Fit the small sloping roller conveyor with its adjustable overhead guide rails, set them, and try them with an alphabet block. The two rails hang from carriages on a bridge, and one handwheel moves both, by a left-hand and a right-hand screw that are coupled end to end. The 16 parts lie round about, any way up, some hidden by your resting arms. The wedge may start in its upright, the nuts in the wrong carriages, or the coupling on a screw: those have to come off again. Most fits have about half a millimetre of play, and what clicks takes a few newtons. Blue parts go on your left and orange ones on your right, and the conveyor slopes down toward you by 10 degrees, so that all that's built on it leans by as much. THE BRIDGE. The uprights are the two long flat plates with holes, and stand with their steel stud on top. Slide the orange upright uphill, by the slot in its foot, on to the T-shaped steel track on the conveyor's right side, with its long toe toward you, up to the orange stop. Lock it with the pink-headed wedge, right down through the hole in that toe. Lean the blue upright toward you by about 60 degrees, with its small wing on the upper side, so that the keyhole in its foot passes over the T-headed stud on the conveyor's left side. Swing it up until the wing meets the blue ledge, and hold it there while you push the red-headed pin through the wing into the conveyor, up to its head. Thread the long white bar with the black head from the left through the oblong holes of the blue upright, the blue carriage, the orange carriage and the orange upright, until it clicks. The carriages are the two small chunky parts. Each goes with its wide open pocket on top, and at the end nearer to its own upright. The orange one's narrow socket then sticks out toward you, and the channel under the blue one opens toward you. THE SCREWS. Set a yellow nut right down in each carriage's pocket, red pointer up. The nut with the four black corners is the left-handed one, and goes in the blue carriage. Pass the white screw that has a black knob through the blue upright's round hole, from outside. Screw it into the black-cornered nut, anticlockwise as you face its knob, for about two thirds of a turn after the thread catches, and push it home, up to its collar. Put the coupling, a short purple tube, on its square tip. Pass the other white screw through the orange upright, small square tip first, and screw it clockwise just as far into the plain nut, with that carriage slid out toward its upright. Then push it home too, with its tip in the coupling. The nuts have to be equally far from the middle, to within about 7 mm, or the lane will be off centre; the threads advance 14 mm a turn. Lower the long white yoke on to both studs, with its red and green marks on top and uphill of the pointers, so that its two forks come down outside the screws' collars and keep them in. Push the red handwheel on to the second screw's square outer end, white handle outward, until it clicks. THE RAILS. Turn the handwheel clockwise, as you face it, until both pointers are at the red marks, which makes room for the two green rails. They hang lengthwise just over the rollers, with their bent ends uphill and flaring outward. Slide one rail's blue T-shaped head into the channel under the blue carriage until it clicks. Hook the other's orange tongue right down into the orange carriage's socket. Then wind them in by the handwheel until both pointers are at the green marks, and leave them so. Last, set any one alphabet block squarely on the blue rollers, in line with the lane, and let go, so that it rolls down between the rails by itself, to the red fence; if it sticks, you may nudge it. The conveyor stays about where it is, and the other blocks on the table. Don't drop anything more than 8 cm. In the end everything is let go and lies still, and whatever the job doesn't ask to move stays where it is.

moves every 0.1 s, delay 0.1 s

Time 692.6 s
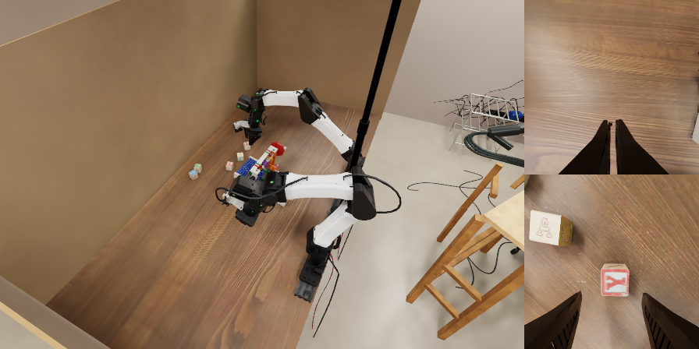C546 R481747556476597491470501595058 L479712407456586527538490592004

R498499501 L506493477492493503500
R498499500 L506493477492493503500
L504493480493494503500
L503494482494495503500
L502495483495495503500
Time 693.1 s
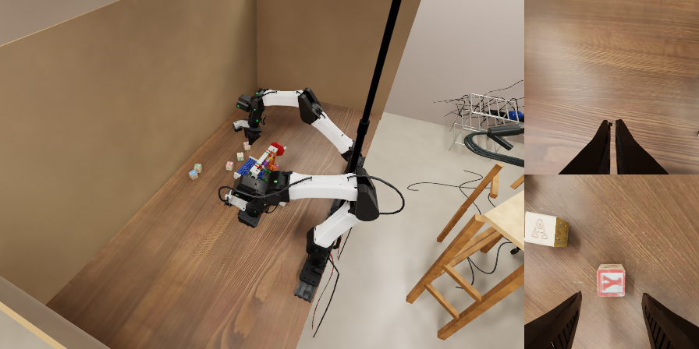C546 R481747556475597492470500595058 L481711405455586524536493593004

L502495484495496503500
L502495484495496503500
L502495485495496502500
L502497488496497502500
L500499493497498501500
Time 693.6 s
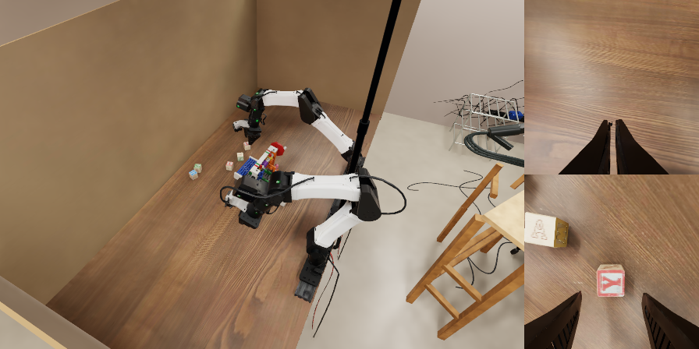C546 R481747556475597492470500595058 L481710402453586520534497594004

L500499496
hold
hold
hold
hold
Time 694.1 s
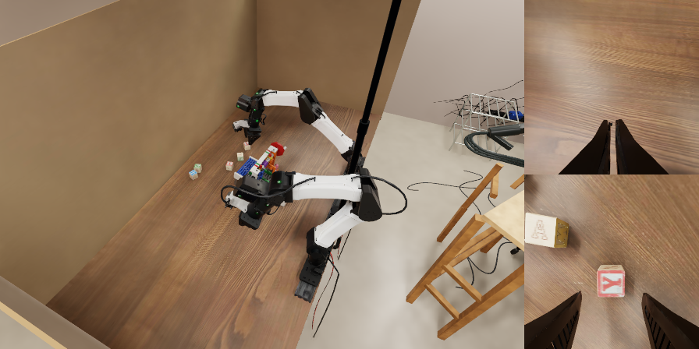C546 R481747556475597492470500595058 L481710401452586518533498594004

R498508498
R496514497499499502500
R499516496
R504520493497499498500
R503517493497499498500
R503518493497499498500
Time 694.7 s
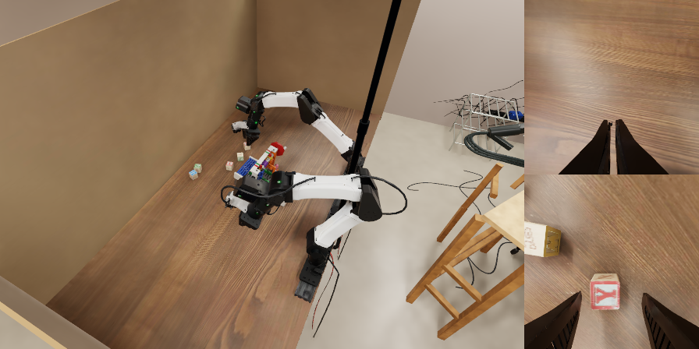C546 R478749557471596494470497595058 L481710401452586518533498594004

R504517493497499498500
R504517493497500497500
R504517494497500497500
R503518494497500498500
R503516495497500498500
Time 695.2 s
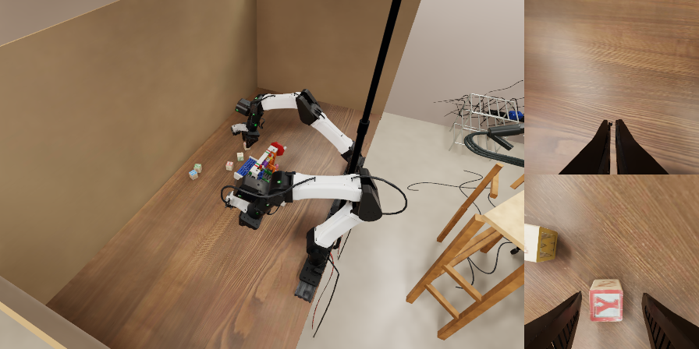C546 R477753556471595494469497595058 L481710401452586518533498594004

R505513495497500497500
R506512496498500497500
R505509496498500497485
R505508496498500498485
R505508496498500498492
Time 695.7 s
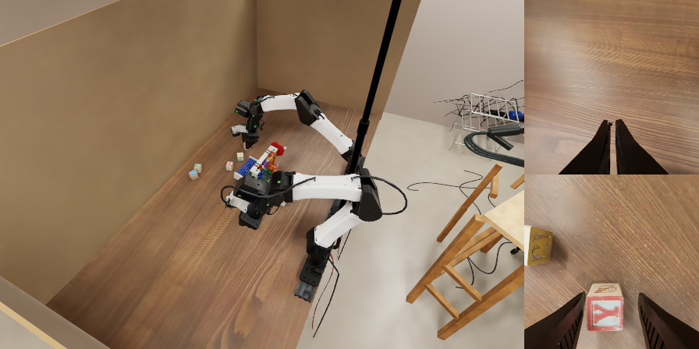C546 R477755556472596493469497595043 L481710401452586518533498594004

R506508496498500498500
R505506497
R503503498
R500500499499500500493
R500500499499500500493
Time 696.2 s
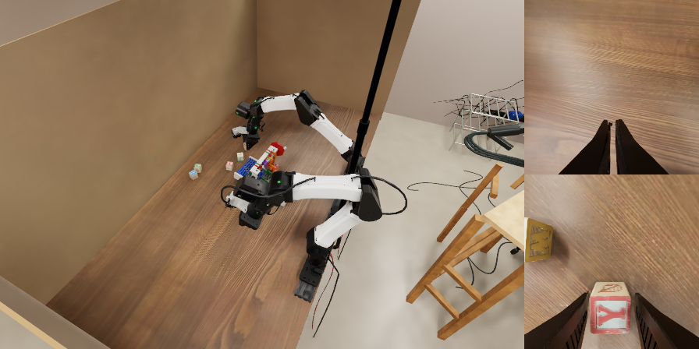C546 R478756555473596492469499595038 L481710401452586518533498594004

hold
hold
hold
hold
R500500500500500500464
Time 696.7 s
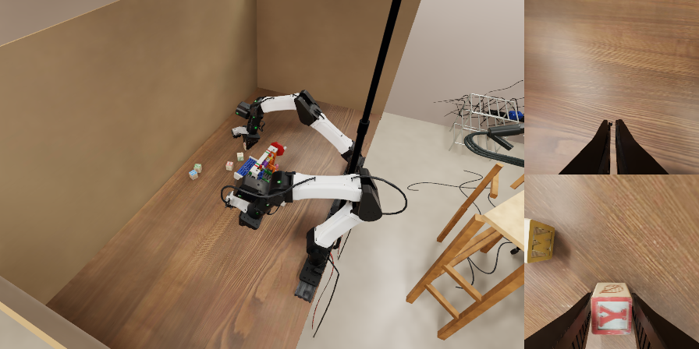C546 R478756555473596492469499595037 L481710401452586518533498594004

R500500500500500500464
R500500500500500500472
R500500501500500500472
R500500500500500500472
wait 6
R498477500501499502490
R495455499503498504490
R490442486506492506490
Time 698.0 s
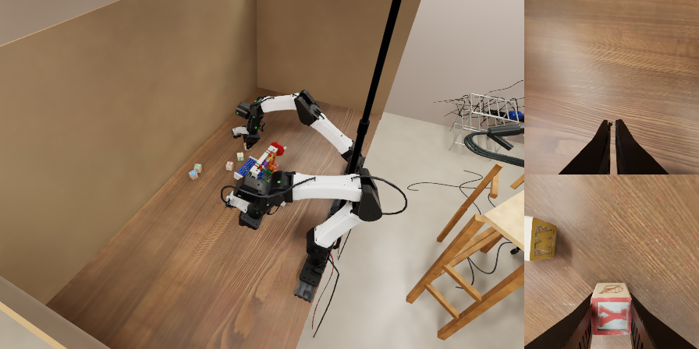C546 R480755554476597490469502595029 L481710401452586518533498594004

R484434474509485508490
R486436464510482508490
R486437464511482509490
R491442469511484508490
R498451471510485506490
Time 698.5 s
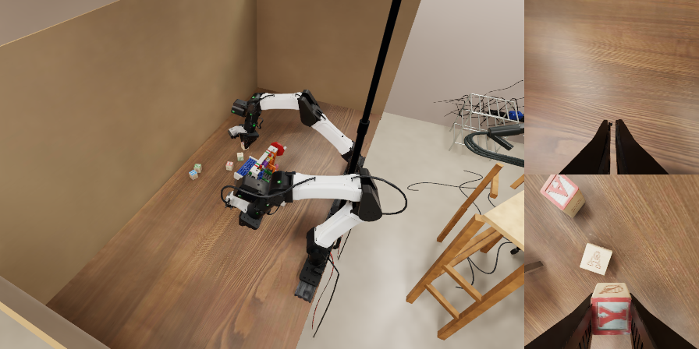C546 R476742539475596489451497587029 L481710401452586518533498594004

R500456470509485505490
R504459467509485504490
R504466478507489504490
R505468477507488504490
R507469474507487504490
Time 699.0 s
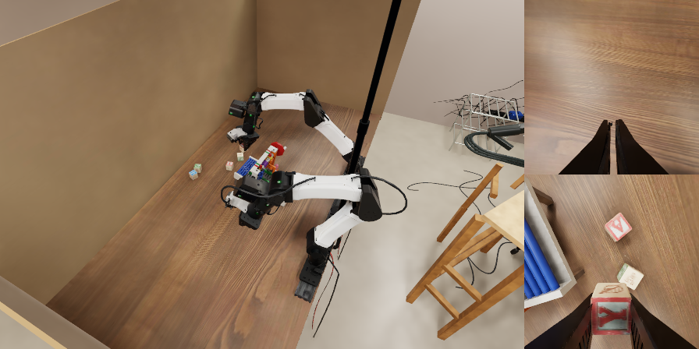C546 R476733524476596489436493577029 L481710401452586518533498594004

R508466468507485505490
R506467473506488505490
R507467472506488506490
R508469472506487507490
R509470468506486507490
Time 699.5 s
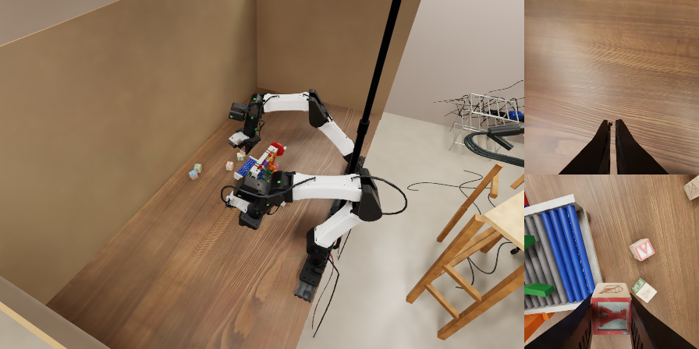C546 R479729510477597487424490564029 L481710401452586518533498594004

R508471468506486508490
R509474471505488507490
R508481481505491505490
R506487488505493504490
R503492496505496504490
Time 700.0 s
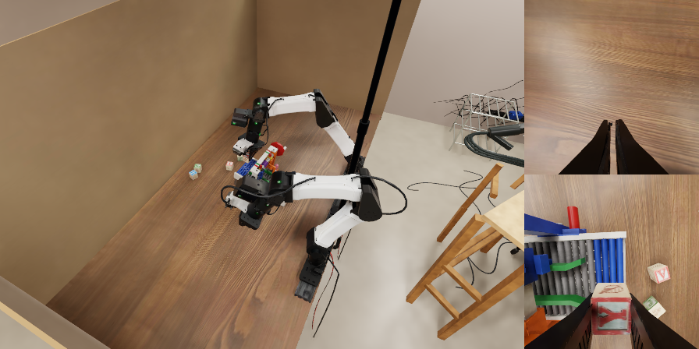C546 R482727498477596486417489554029 L481710401452586518533498594004

R501494500504497505490
R499496504504498505490
R499496506504499505490
R499495507504499505490
R499493508503500504490
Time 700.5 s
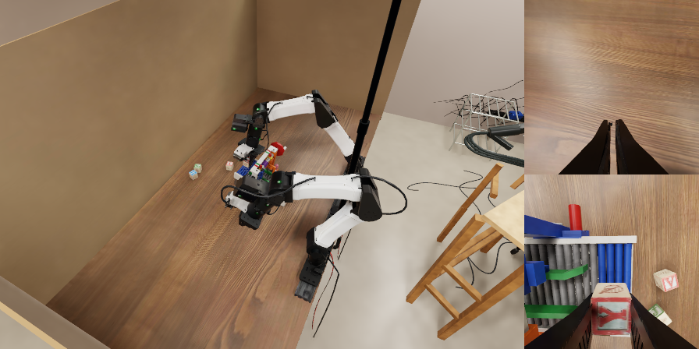C546 R482733498478596486416488553029 L481710401452586518533498594004

R499491508503500504490
R498492507503499505490
R498495507503499504490
R499496507503499503490
R498496507503500504490
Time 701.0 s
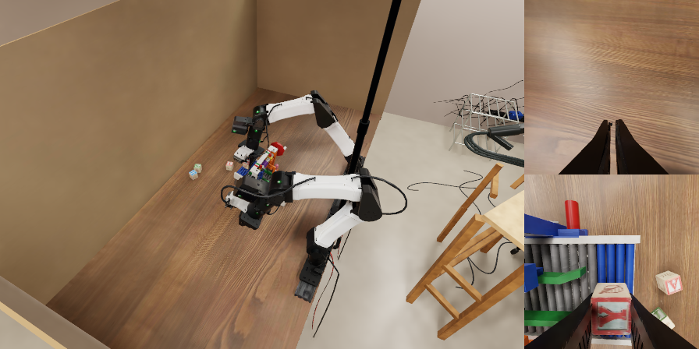C546 R481734498476596486416487552029 L481710401452586518533498594004

R499496506503500503490
R501494506503500502490
R500491507503500503490
R500492507503500503490
R500492506503500503490
R499491506503499503490
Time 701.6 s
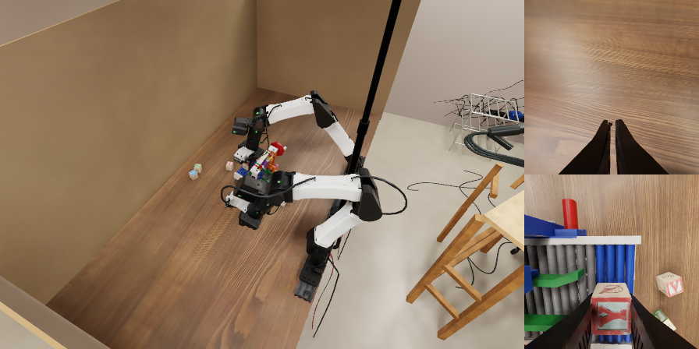C546 R481736498477596486416487552029 L481710401452586518533498594004

R499489506503499503490
R499489504502500503490
R499490503501500503490
R499492502
R500497502
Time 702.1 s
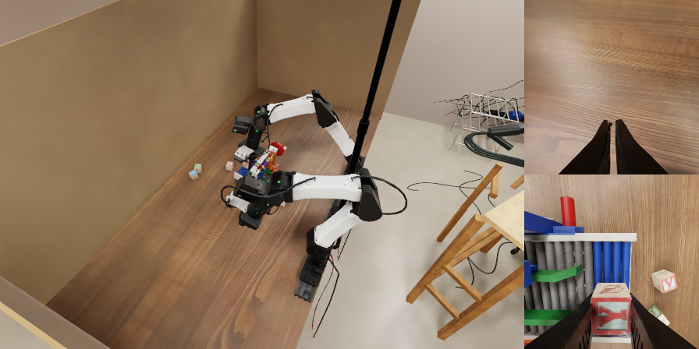C546 R481733499474596488416483551029 L481710401452586518533498594004

R500501502
R500502502
R500502501
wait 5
R500504500
R500507500500500499490
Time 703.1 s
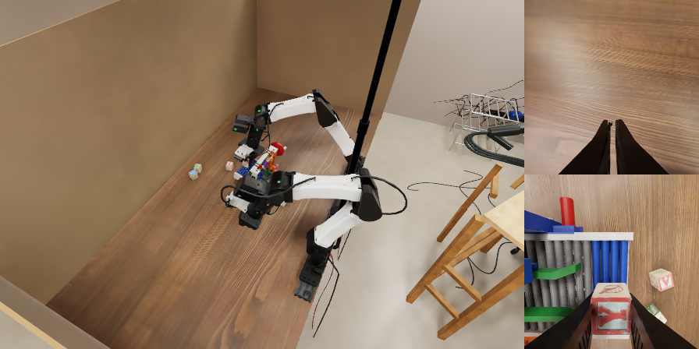C546 R481733499474596488416483551029 L481710401452586518533498594004

R500510500500501498490
R500510501
R500512501
R500515501500501497490
R500517501501501497490
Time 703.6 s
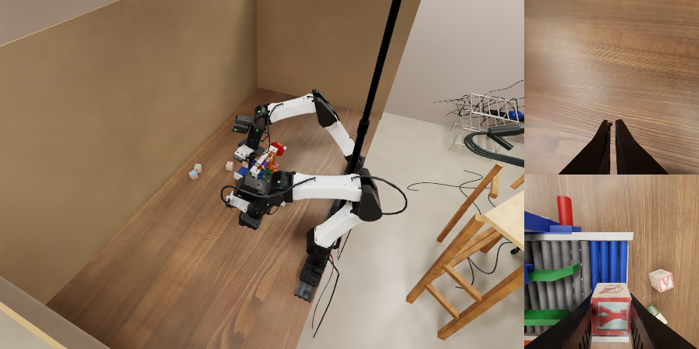C546 R481734499473596488416482551029 L481710401452586518533498594004

R499519501501501497490
R500516501500501497490
R501512500500500497490
R501511500
R501512500
R501511500
R501512500500500497490
R501511500
R501511500
R501511500
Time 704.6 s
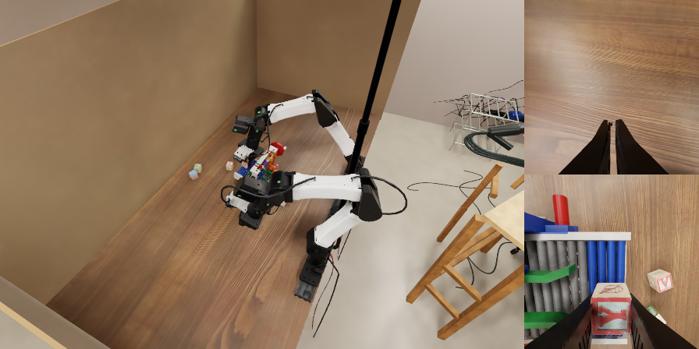C546 R480735500473596489416482551029 L481710401452586518533498594004

R501509500
R500504500
hold
hold
hold
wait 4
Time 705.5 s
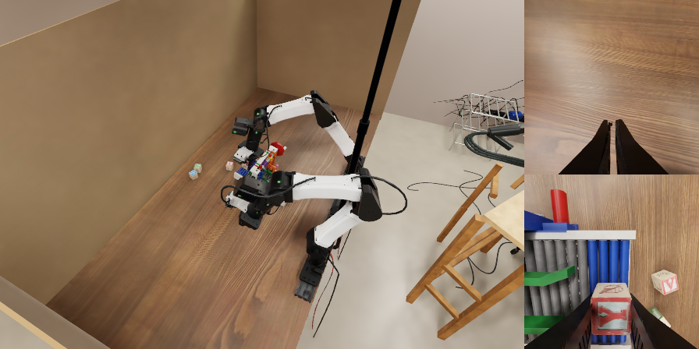C546 R480736500474596489416483551029 L481710401452586518533498594004

R500500500
hold
hold
hold
hold
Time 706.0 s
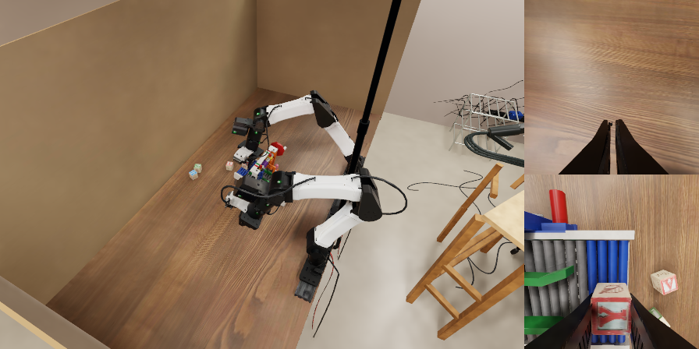C546 R480736500474596489416483551029 L481710401452586518533498594004

R500499500500500500516 L500500500500500500512
R500499500500500500516 L500500500500500500512
R503485503500499501514 L500500500500500500521
R505464506499499504500 L500500500500500500516
R503463505499499505500 L500500500500500500508
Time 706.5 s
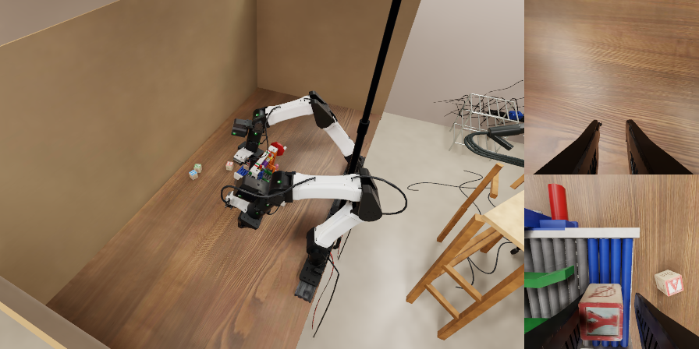C546 R483738501479597489415488551044 L481710401452586518533498594030

R501449505498499509500 L500500500500500500510
R505437503496499510500 L500500500500500500510
R503437501496499511500 L500500500500500500505
R505434500494499513500
R512436498492498511500
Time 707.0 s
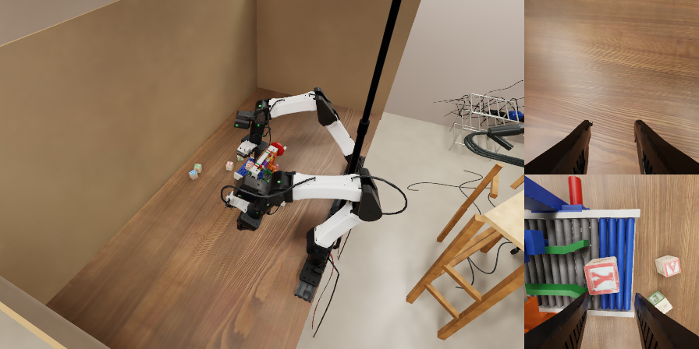C546 R486726504478597487415488552044 L481710401452586518533498594040

R516440497492498509500
R519439496491498510500
R522440495491499510500
R520447495492499509500
R525452494491499508500
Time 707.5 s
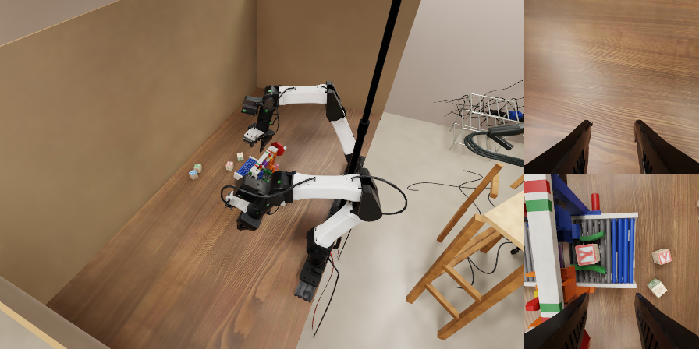C546 R494713505475595481416489553044 L481710401452586518533498594040

R531457493490498507500
R534460492489498506500
R538461491489498507500
R541464488488498508500
R544465487487498508500
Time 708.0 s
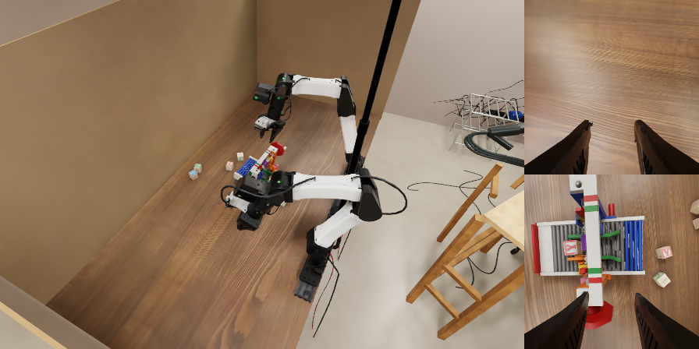C546 R506703505473592472417492555044 L481710401452586518533498594040

R545472487488498509500
R542480487489499509500
R537487486490499508500
R528489488491499508500
R521493490493499507500
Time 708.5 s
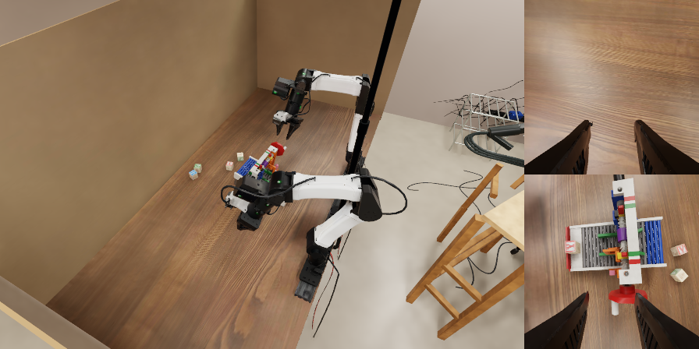C546 R522699503469587463418495557044 L481710401452586518533498594040

R517496491495499506500
R514497492496499506500
R512496493496499506500
R511495494497499506500
R511495494497499505500
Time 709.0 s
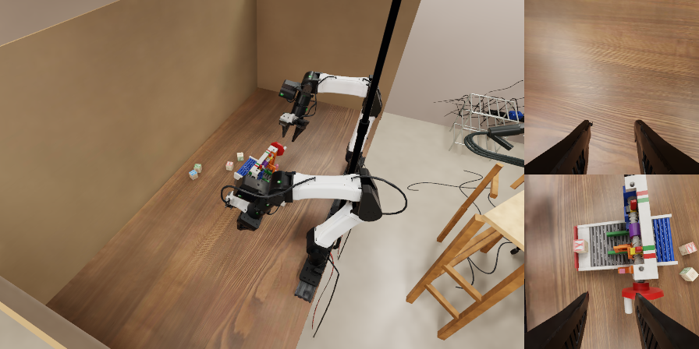C546 R526701503468586460418496557044 L481710401452586518533498594040

R510495494497499505500
R510495494497500505500
R508493493497499506500
R506491493498499506500
R504491494498499506500
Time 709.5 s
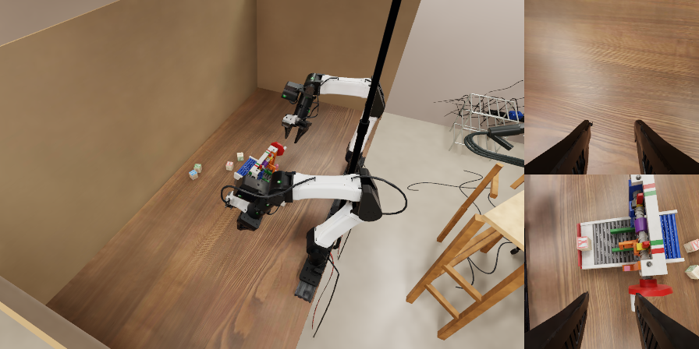C546 R529703503468586460418496558044 L481710401452586518533498594040

R503491494498499505500
R504491494498499505500
R503491494498499505500
R503492495498499504500
R501496496498499503500
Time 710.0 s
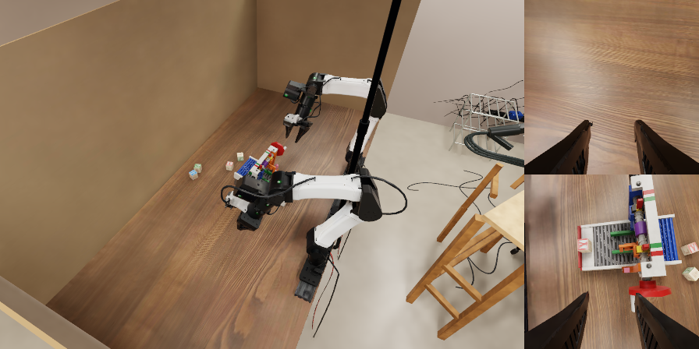C546 R529701502465584459418494557044 L481710401452586518533498594040

R501499498
hold
hold
hold
hold
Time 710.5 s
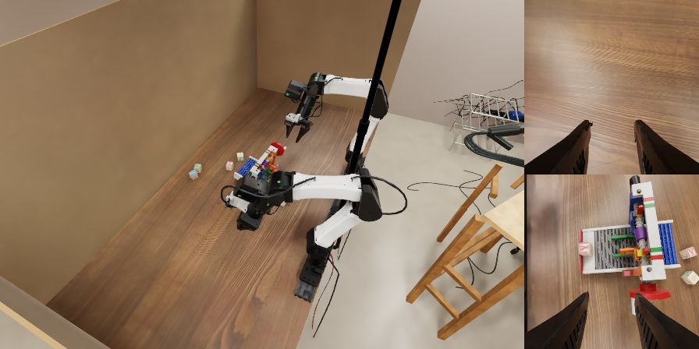C546 R530700501464583458418494557044 L481710401452586518533498594040

hold
hold
hold
hold
hold
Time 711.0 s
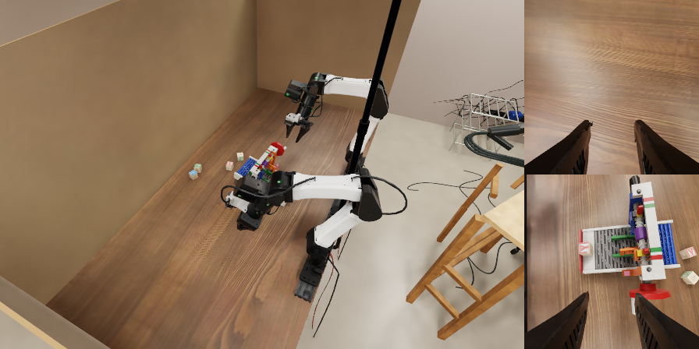C546 R530700501464583458418493557044 L481710401452586518533498594040

hold
hold
hold
hold
hold
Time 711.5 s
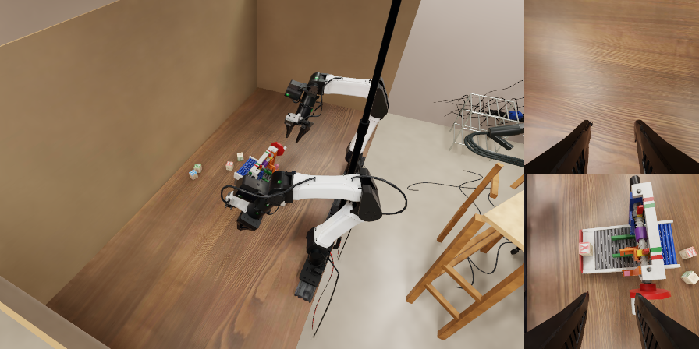C546 R530700501464583458418494557044 L481710401452586518533498594040

done
